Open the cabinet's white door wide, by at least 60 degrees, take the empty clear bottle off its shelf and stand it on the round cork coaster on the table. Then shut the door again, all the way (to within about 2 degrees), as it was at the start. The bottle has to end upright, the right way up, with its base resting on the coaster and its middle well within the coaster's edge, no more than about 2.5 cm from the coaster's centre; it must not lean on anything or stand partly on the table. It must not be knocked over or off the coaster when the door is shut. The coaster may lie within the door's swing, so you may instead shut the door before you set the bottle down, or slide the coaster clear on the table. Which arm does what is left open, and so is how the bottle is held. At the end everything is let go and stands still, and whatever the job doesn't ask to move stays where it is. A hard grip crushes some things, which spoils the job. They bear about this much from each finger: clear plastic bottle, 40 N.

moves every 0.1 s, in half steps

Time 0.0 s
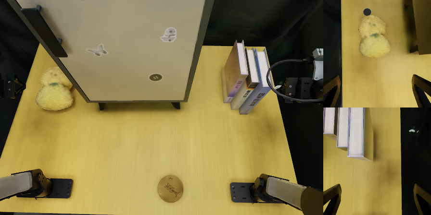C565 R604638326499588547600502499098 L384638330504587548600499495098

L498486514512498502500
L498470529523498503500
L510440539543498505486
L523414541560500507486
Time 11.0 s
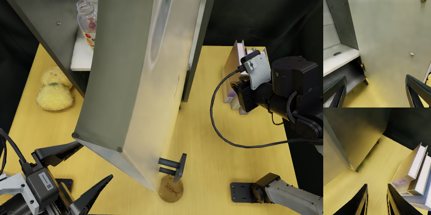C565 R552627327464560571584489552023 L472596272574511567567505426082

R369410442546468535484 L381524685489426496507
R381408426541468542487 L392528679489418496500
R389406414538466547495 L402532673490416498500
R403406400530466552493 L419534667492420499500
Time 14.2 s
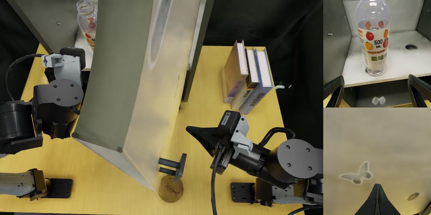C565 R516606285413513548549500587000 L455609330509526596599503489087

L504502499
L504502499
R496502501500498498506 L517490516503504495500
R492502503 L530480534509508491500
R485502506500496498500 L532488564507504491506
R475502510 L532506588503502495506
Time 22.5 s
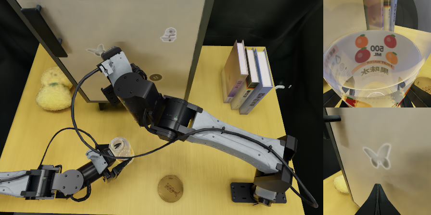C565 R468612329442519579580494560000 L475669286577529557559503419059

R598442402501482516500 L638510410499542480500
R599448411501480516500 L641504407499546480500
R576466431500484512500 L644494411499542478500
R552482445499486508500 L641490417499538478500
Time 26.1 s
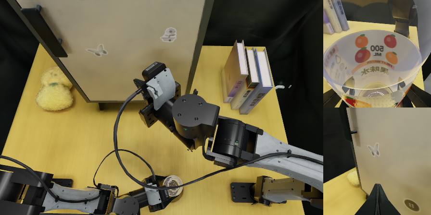C565 R487604314433514573573500568000 L513689262590528532533502406059

L494528501
L492528501500500500500
L490526502
L492512501
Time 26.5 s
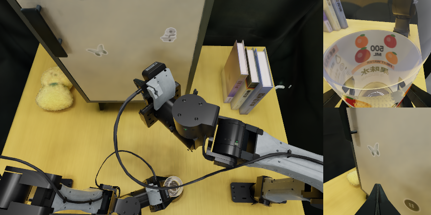C565 R486604314433514573573500568000 L514693262591528532533502406059

L492508501
L492508501500500500537
L490508502500500502537
L492508501500500502520
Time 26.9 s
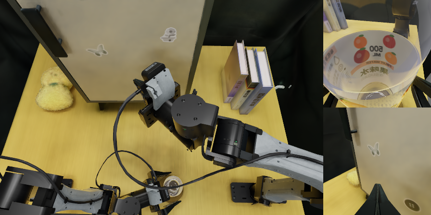C565 R486604314433514573573500568000 L514693262591527532533502406095

L490508502
L490508502
L490508502
L474516512502494510500
L457524523503486518500
L448506518501486518500
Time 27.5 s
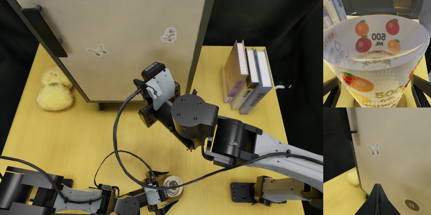C565 R486604314433514573573500568000 L511697262589532533533504406095

L443478513500486512500
L436444506499486506500
L428434503501486506500
L425422500503488504500
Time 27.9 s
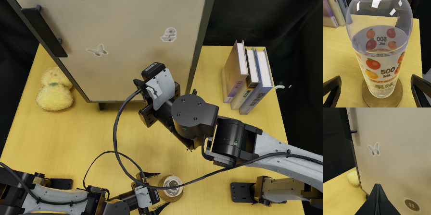C565 R486604314433514573573500568000 L503688260588534534535505406095

L425416498502490502500
L450418490501498494500
L473424482498506488500
L485462492501504494500
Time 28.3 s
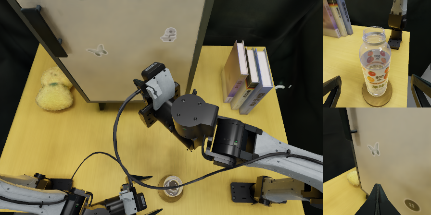C565 R486604314433514573573500568000 L498673256591527532533501406095

L488486500
L490494504
L490494504
L490494504
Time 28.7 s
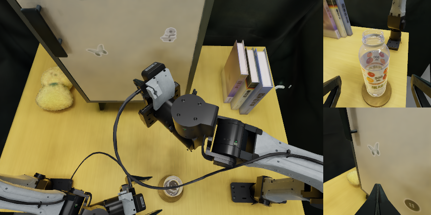C565 R486604314433514573573500568000 L498673256591527531532501405095

L490494504
L492496503
L494502503
L498504500
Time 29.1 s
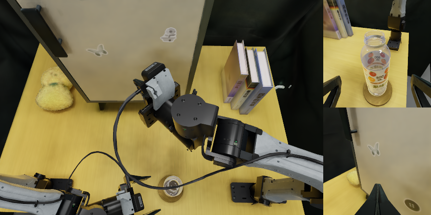C565 R486604314433514573573500568000 L497672256591527531532502405095

hold
hold
hold
hold
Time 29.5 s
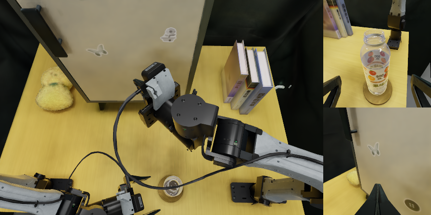C565 R486604314433514573573500568000 L497672256591528531532502405095

hold
hold
hold
hold
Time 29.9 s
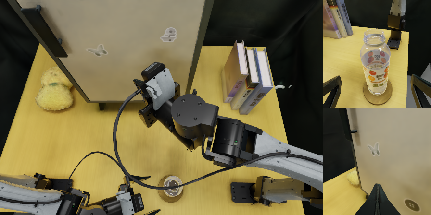C565 R486604314433514573573500568000 L497672256591528531532502405095

hold
hold
hold
hold
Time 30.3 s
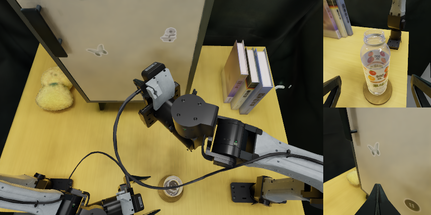C565 R486604314433514573573500568000 L497672256591528531532502405095

done
